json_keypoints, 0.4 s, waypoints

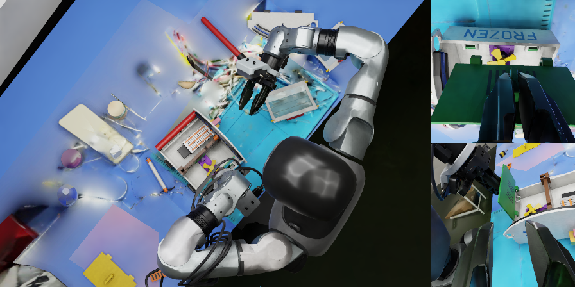R 214 -111 189, -8 94 -32, 86 -10 -51, 26. L 180 57 110, 23 -5 -97, 22 98 0, 6. Camera 130 154 1206, 10 -15 -98, -84 -55 0
{"right": {"points": [223.5, -224.2, 226.7, 194.2, -108.7, 200.0, 233.2, -113.1, 177.0]}, "left": {"points": [152.8, 62.5, 227.1, 182.7, 69.4, 110.3, 177.1, 44.3, 110.3]}}

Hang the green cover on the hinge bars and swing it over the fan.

{"right": {"points": [223.6, -224.2, 226.6, 194.2, -108.7, 200.1, 233.3, -113.0, 177.0]}, "left": {"points": [150.1, 58.4, 220.6, 179.7, 62.1, 103.9, 175.4, 42.5, 103.9]}}
